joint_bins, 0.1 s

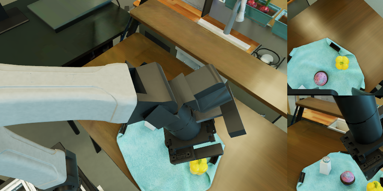R joints -27 77 57 -41 5 10, 255 -138 141, 39 -30 -87, -62 -79 -1, 67. Camera 68 -212 619, 37 41 -83, 74 -67 0

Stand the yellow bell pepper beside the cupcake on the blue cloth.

132 122 126 125 129 129 231
